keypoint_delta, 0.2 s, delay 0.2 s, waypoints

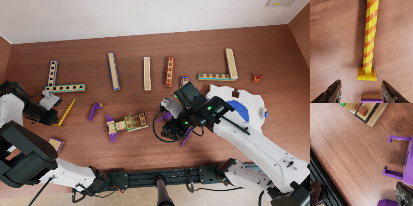R 54 639 122, -49 87 -8, 57 39 72, 79. L -454 719 173, -2 100 -1, 95 2 -32, 39. Camera 786, 0 95 32, 100 0 0

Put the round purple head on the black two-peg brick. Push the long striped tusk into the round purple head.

R493487530555527466493494524 L491494462517497544510495549
